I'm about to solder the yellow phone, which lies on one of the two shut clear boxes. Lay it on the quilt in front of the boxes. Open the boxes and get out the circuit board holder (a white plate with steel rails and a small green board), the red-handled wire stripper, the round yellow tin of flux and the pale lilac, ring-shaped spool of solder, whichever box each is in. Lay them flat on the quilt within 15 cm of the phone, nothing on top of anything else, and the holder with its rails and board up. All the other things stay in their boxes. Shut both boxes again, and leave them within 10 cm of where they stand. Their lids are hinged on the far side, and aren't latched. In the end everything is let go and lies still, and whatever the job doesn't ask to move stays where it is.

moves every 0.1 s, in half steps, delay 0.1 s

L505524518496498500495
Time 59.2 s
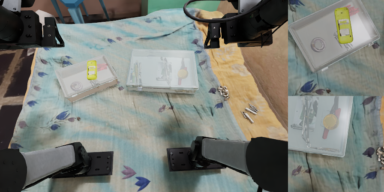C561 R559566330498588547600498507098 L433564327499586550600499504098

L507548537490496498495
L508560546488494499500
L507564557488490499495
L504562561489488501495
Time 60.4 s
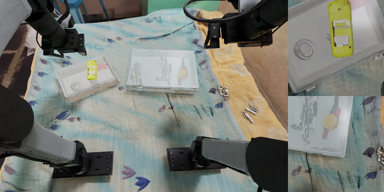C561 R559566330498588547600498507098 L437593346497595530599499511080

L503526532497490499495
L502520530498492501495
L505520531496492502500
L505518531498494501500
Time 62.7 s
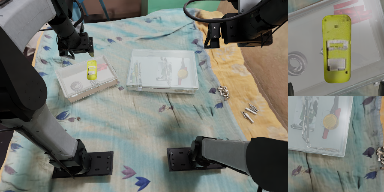C561 R559566330498588547600498507098 L439604356496597524599500517075

L501562506496500502500
L500590509
L501578506
L498568510
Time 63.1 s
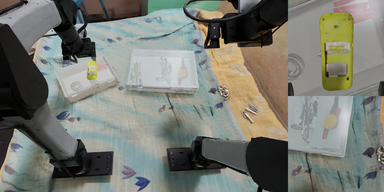C561 R559566330498588547600498507098 L439612356496598521599501517075

L498554514
L499554512
L499556507
L500548504
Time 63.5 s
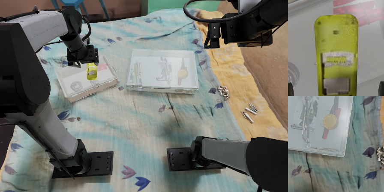C561 R559566330498588547600498507098 L439620358495597522598501517075

L500540504
L499532503
L500530500
L501530497
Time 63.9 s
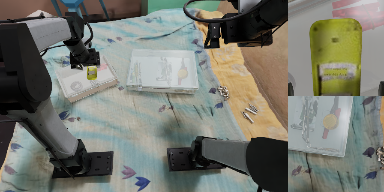C561 R559566330498588547600498507098 L439625359495597523598501517075

L500532496
L499534494
L501528493
L501520493
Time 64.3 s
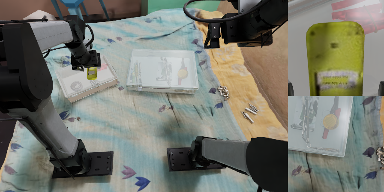C561 R559566330498588547600498507098 L439628360495597524598501517075

L501516493
L500514491
L502514490
L501514488
